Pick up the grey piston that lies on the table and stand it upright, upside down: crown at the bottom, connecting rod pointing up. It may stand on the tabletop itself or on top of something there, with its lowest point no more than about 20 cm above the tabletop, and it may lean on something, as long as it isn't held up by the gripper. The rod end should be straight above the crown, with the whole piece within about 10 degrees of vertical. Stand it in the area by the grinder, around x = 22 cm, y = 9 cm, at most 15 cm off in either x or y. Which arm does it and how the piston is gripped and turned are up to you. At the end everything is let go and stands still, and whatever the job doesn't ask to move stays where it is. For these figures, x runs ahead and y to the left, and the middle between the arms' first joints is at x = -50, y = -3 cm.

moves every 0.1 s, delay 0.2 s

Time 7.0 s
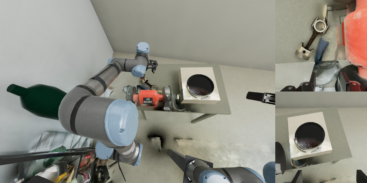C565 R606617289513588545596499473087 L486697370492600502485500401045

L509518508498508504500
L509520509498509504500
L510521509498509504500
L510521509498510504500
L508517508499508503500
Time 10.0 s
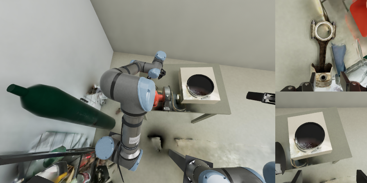C565 R606617289513588545596499473087 L499730383473596500442483420045

L503509503
L502508502
L501507502
L501507501
L501506501
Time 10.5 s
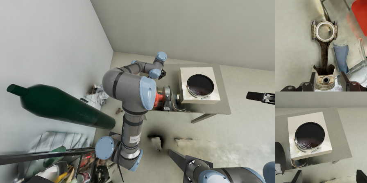C565 R606617289513588545596499473087 L500733384472596499440482422045

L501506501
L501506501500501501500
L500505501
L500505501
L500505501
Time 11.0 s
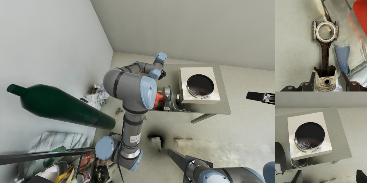C565 R606617289513588545596499473087 L500735384471596499440482422045

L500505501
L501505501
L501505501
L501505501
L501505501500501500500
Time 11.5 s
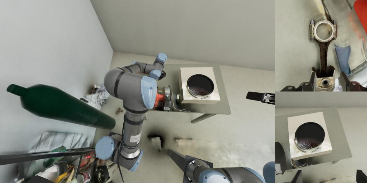C565 R606617289513588545596499473087 L500736384471596500440481422045

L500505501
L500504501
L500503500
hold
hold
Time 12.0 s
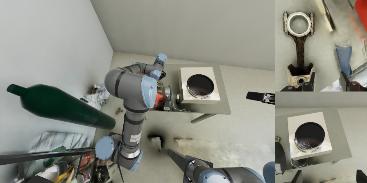C565 R606617289513588545596499473087 L500737384471596500439481423045

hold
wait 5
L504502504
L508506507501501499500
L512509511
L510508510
